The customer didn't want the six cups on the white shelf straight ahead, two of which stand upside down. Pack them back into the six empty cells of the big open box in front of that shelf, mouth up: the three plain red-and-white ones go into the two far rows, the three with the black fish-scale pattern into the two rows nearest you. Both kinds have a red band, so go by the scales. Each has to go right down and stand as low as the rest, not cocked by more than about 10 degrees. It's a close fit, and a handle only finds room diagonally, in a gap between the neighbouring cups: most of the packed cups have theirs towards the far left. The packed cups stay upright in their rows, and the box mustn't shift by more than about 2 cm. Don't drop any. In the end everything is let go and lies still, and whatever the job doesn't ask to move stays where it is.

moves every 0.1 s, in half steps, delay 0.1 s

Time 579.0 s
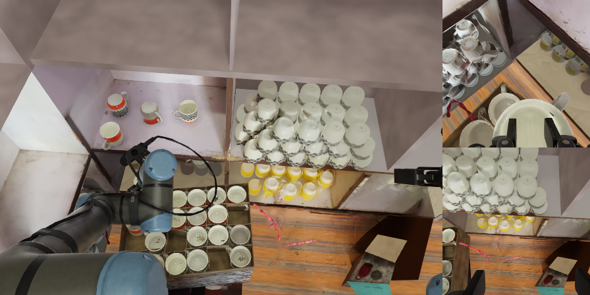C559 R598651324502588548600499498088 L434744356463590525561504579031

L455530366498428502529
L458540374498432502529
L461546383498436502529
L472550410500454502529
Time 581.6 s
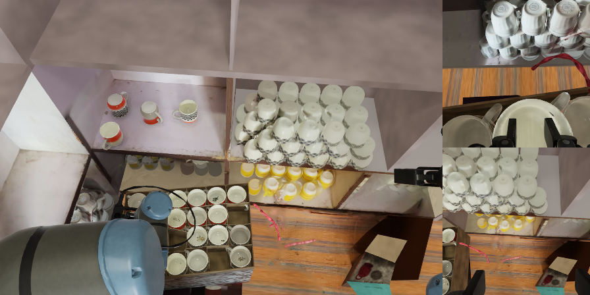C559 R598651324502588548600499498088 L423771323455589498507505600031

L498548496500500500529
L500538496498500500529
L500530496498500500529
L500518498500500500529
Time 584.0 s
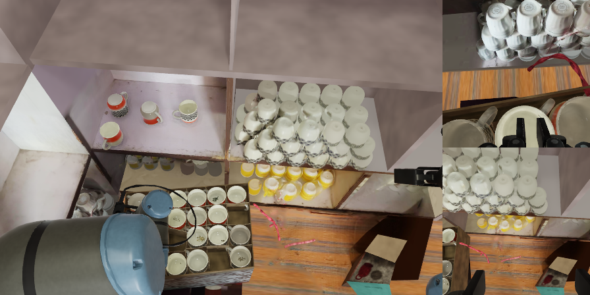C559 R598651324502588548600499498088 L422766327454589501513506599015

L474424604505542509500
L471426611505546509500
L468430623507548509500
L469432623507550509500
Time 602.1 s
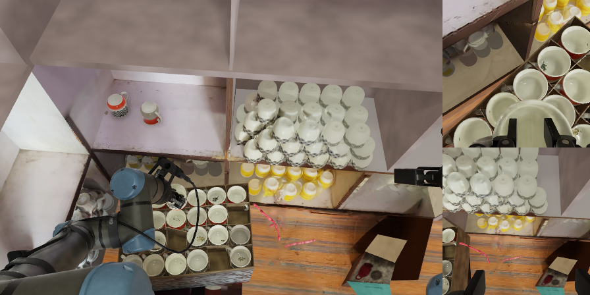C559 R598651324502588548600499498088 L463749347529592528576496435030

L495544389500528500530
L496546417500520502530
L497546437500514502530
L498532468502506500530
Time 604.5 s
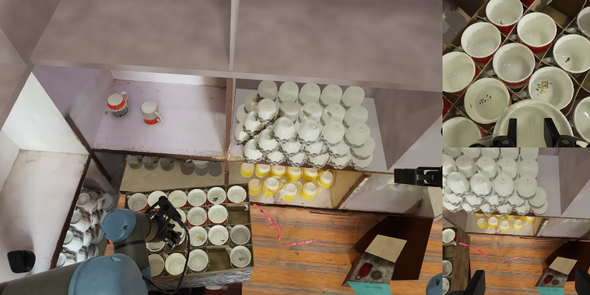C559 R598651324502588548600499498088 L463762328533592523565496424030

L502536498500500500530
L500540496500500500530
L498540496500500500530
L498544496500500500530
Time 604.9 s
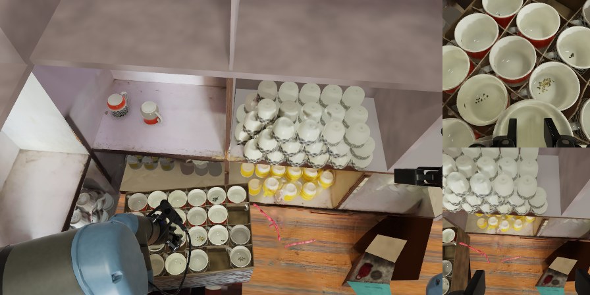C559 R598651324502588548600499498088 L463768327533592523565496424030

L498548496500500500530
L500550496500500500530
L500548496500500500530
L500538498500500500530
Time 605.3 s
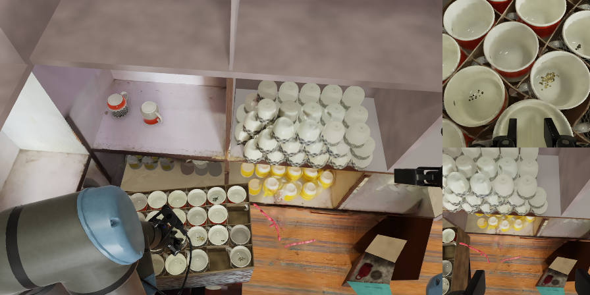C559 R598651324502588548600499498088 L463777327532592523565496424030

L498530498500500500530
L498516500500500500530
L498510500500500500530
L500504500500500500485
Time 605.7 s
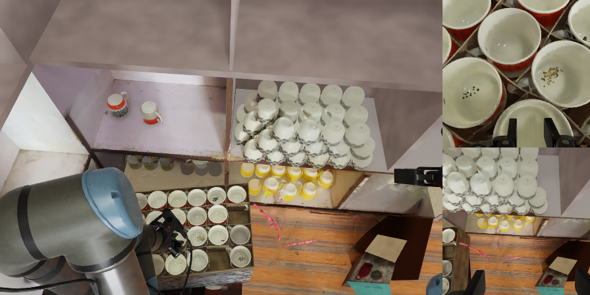C559 R598651324502588548600499498088 L462781326532592523565496424030

L500502500500500500485
L500500500500500500485
hold
L500500500500500500487
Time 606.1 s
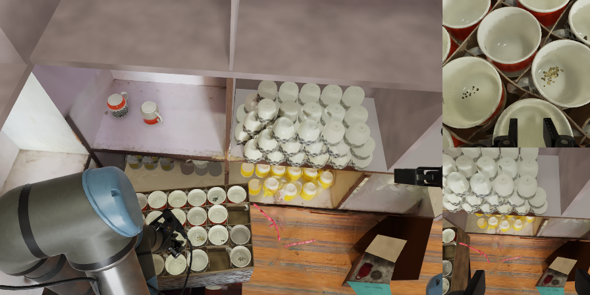C559 R598651324502588548600499498088 L463781326532592523565496424015

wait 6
L500496500
L500490500
L500470502
L500452504
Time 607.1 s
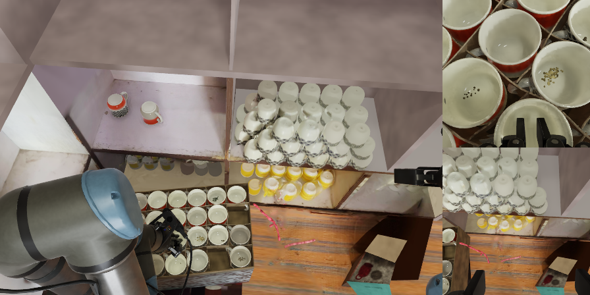C559 R598651324502588548600499498088 L462779326532592523565496424015

L493434521502494498500
L488428535505488495500
L476422568511472489540
L466422587516464486540
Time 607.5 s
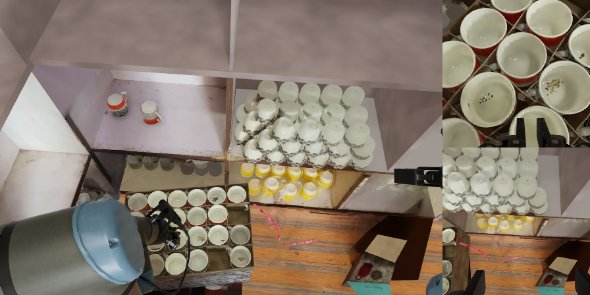C559 R598651324502588548600499498088 L461766332533590528570496428017

L457426612522454484540
L452428621524452487540
L453436629526448487540
L452442631523448489534
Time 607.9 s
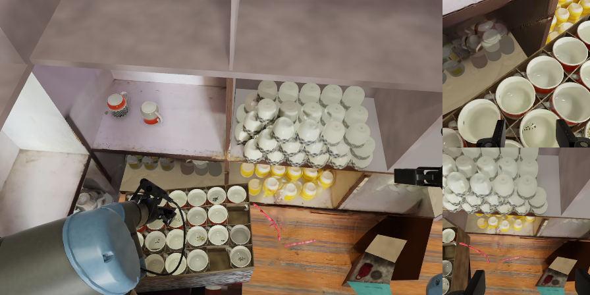C559 R598651324502588548600499498088 L452753354529582550588498452065

L454450634525448489522
L456450636527448491510
L460458636529450495500
L462460638529450497500
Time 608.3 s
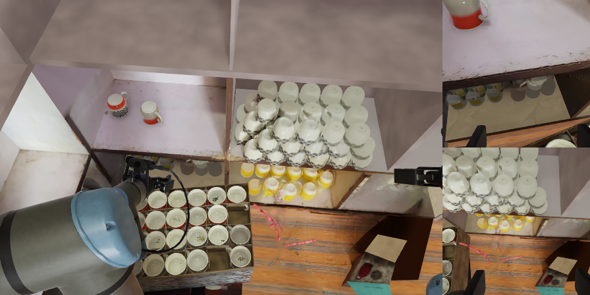C559 R598651324502588548600499498088 L444744378513570570599498483088

L465466641528450499500
L467470643528448501500
L473478642526450503500
L480484641526452505500
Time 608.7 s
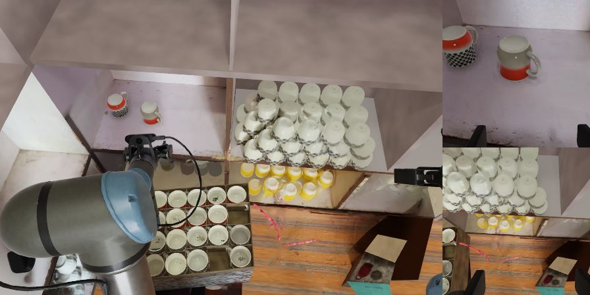C559 R598651324502588548600499498088 L438738404488556582599499515088

L488494621520464504500
L496500604513474506500
L499506562506488503500
L502506536502494500500
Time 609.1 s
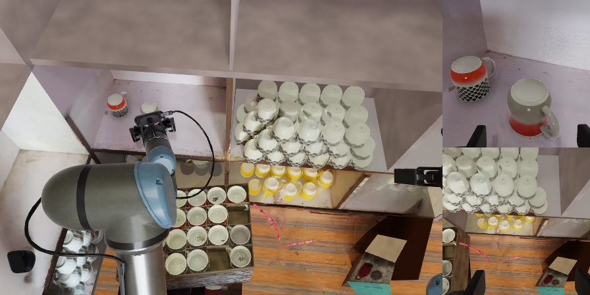C559 R598651324502588548600499498088 L436736424471547583594500533088

L501506510
L501504506
L500504500
L500504500
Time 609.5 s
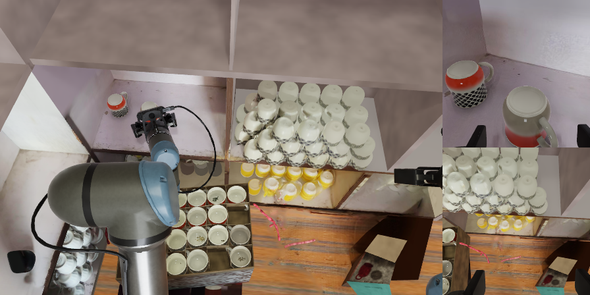C559 R598651324502588548600499498088 L436736426471547583594499534088

L500504500
L500504500
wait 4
L500504504
L497506510
L489518529
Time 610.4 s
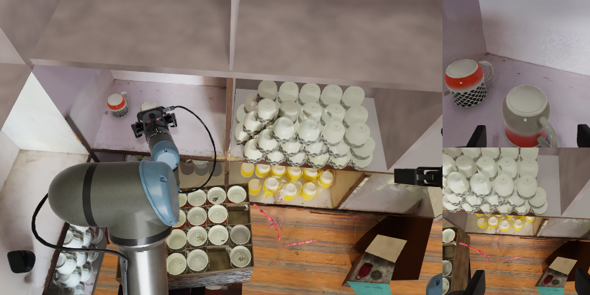C559 R598651324502588548600499498088 L436737426471547583594499533088

L481528546
L477538558
L477538560
L480532550
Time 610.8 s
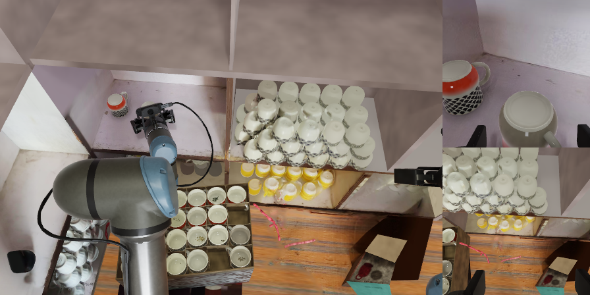C559 R598651324502588548600499498088 L433743435471547583594499534088

L483526540
L491516521
L494508513
L498502504500500502463
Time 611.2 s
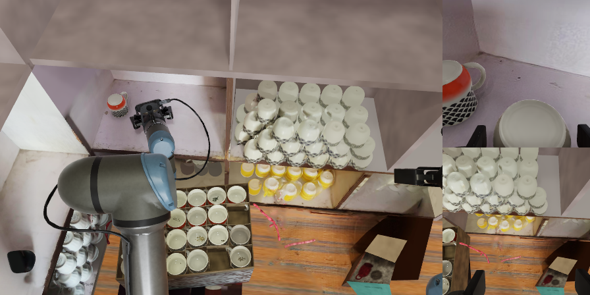C559 R598651324502588548600499498088 L431746441471547583594499534088

L498500502500500502463
L498500500500500502464
L500498500500500500481
L500500500500500500483
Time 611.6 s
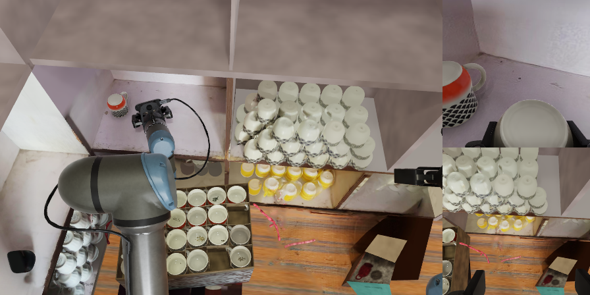C559 R598651324502588548600499498088 L430746441470547583594500534068

L500500500500500500483
L500500500500500500483
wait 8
R496504502500498500460 L500498498
R490508503500498502460 L502494498
R465524510503488506460 L503484488
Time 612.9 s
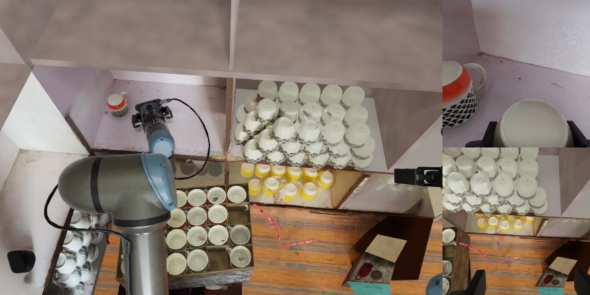C559 R598652324501588548600499499069 L430746441470547583594500534068

R442538515505482511460 L504474482
R411560524508466519462 L503464454503500494490
R396568526507458525468 L504464432505500489490
R384578529506450531482 L512464399514498467490
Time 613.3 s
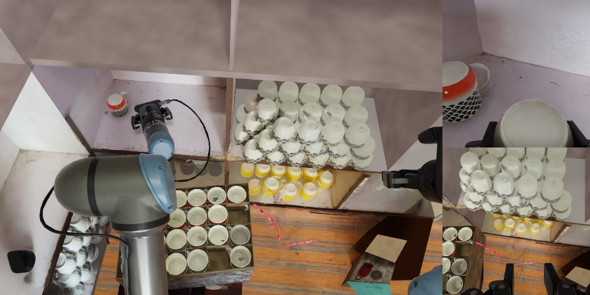C559 R584661328483585550598509517017 L431742433472548583594497533068

R384578529504450531500 L520462383520498448490
R382582530502448532500 L535460369525496426490
R384580529500448532500 L545458370524498418490
R384580527496448534500 L561460372518498412490
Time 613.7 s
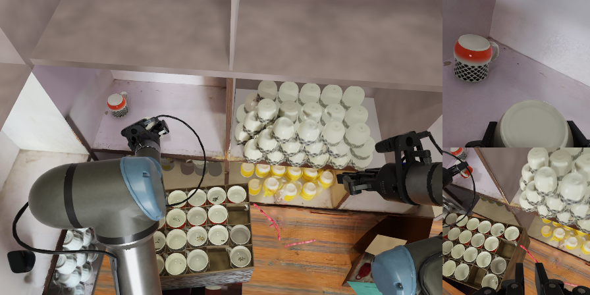C559 R563675333451577541584528547015 L437737411489545589584457532068

R384580527494448532500 L569460377515500409490
R384580525492448531500 L582462383509502408490
R384582525490448531500 L588464387506504410490
R385578523489454529500 L597464393498506411490
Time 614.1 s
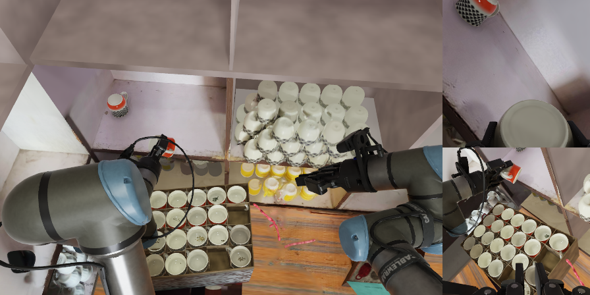C559 R542690338427566518557545569015 L451731389514538592546416528068

R387576523489458525500 L601466397494508413490
R401564517492472515500 L608468400488510414490
R416556512495482509500 L610470402484512416490
R447534506498492504500 L616474407477514417490
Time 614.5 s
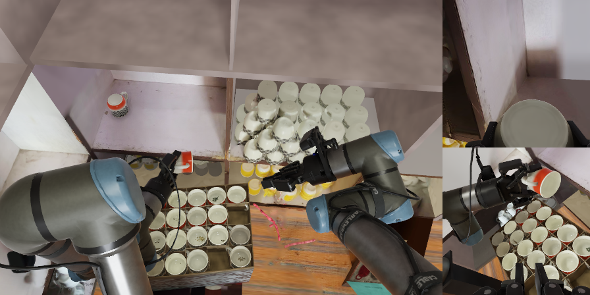C559 R523702341418557499537554576015 L470725371538529588497405532068

R469520504 L617474409473516420490
R490504501 L617478411470518426490
R494502501 L615480411468520432490
L598486421474516449490
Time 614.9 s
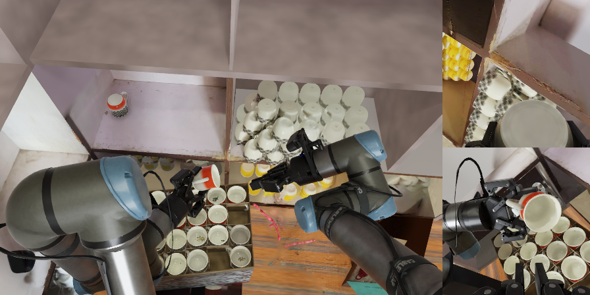C559 R520704342418557497535555576015 L491721355559521578460424551068

L585488431482512466490
L550494455492506485490
L529496473497502494490
L507498491
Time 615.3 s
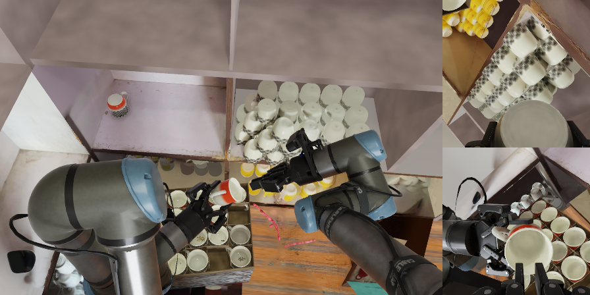C559 R520704342418557497535555576015 L502719345566517573452435559068

L504498496
hold
hold
R496504500
R492506499
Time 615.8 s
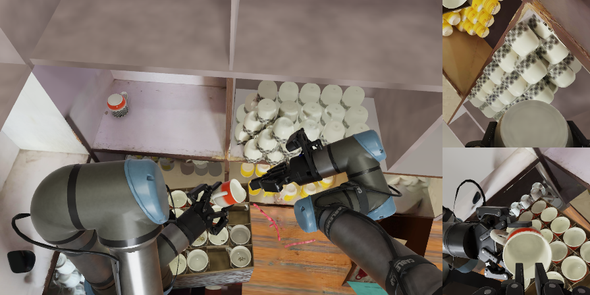C559 R519704342418557497535555576015 L503719345566517573452435559068

R480518498
R468526496
R458536497
R454536497
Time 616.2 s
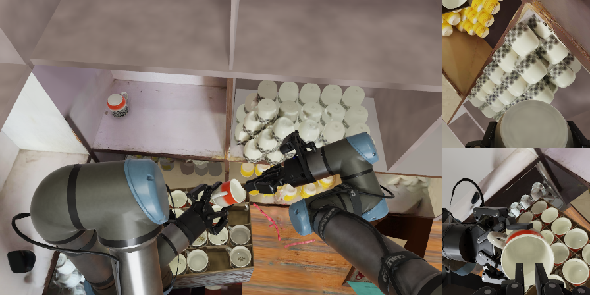C559 R514708342418556497535555576015 L503719345566517573452435559068

R458534497
R462530496
R468526496
R470524497
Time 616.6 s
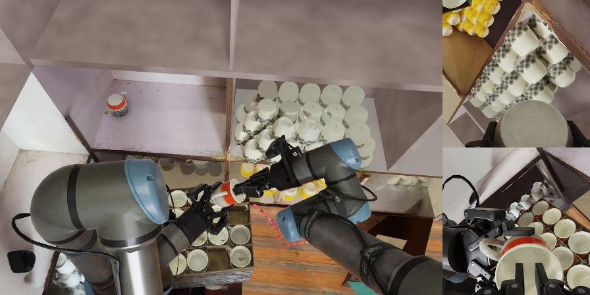C559 R507714342418556497535555576015 L503719345566517573452435559068

R480516498
R488510499
R496504500500500500540
R498502498500500500540
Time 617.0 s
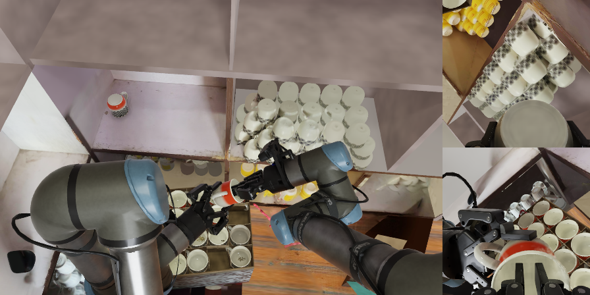C559 R504716341418557497535555576016 L503719345566517573452435559068

R500500498500500500540
R502500498500500500530
R502500498500500500529
R502500498500500500529
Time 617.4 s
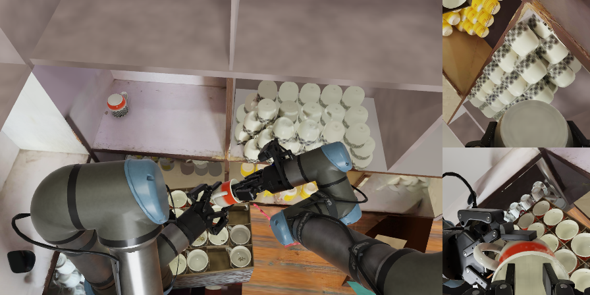C559 R504716341418556497535555576031 L503719345566517573452435559068

R500500500500500500529 L500500500500500500520
R500500500500500500529 L500500500500500500520
R500500500500500500528 L500500500500500500520
R500500500500500500528 L500502500500500500511
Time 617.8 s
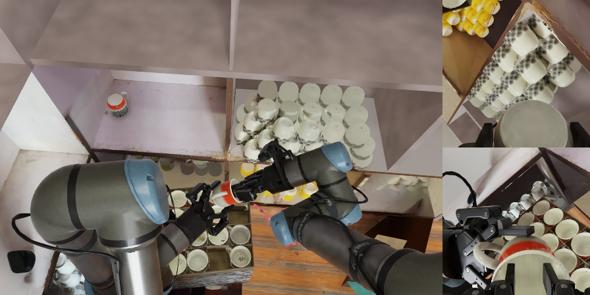C559 R504716341418557497535555576031 L503719345566517573452435559088

R504498500500500500528 L496500496
R508494501500500500528 L493498491
R519488496500504498528 L475496475
R527484491500506496528 L460492465
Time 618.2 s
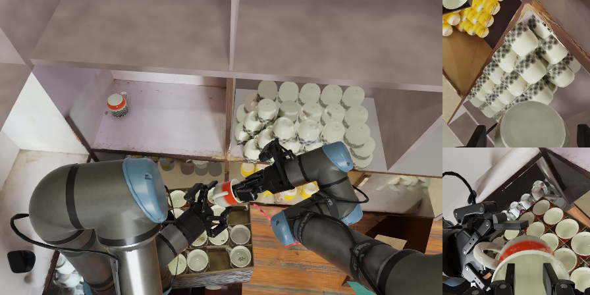C559 R505715341418557497535555576031 L501719343566517573452435559088

R528510483496524479528 L432498476505496511500
R523536476494540465528 L418504496510492519500
R517582494486566444528 L394516528520486539500
R516608516480578433528 L384522547524482551500
